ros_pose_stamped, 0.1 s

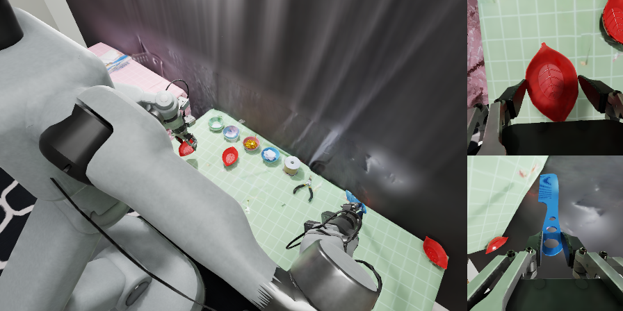R 496 -569 217, 87 -14 -47, 46 56 69, 28. L 392 129 102, 21 3 -98, 11 -99 -1, 71. Camera -78 -510 1009, 48 39 -78, 63 -78 0
right_pose: {position: {x: 0.4959, y: -0.5690, z: 0.2169}, orientation: {x: 0.430, y: 0.740, z: 0.187, w: 0.482}}
right_gripper: {position: 0.0284}
left_pose: {position: {x: 0.3918, y: 0.1287, z: 0.1023}, orientation: {x: -0.993, y: -0.054, z: -0.105, w: 0.011}}
left_gripper: {position: 0.0707}

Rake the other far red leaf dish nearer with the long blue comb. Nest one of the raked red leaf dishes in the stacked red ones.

right_pose: {position: {x: 0.5147, y: -0.5855, z: 0.2187}, orientation: {x: 0.396, y: 0.757, z: 0.121, w: 0.505}}
right_gripper: {position: 0.0000}
left_pose: {position: {x: 0.4034, y: 0.0965, z: 0.1017}, orientation: {x: -0.992, y: -0.069, z: -0.106, w: 0.008}}
left_gripper: {position: 0.0483}
